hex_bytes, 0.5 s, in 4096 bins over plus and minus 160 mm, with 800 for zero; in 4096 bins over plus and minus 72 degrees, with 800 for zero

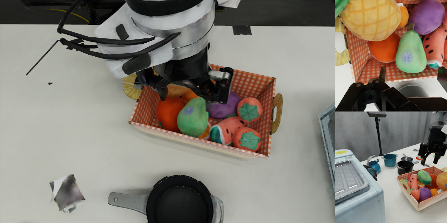R 32 395 220, 14 99 2, 94 -12 -32, 76. Camera 555, 0 89 45, 100 0 0

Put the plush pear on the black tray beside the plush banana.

809806803800800800229
